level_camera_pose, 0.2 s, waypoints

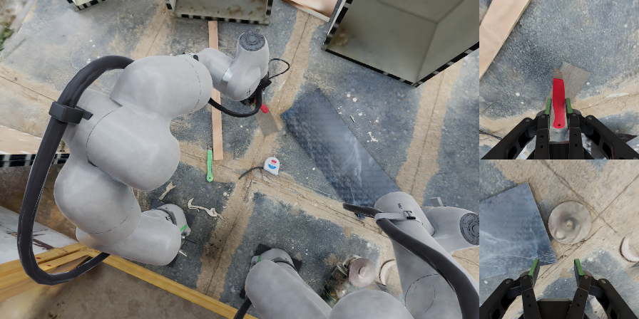R 500 904 -66, 0 100 0, 32 0 -95, 60. L 51 932 382, 7 100 -7, 65 1 76, 22. Camera 999, -1 99 15, 100 1 0
R625726234500600500532500405060 L513733345507600493565501576022

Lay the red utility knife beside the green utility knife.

R625726233500600500535500406086 L512733344507600493567501574000
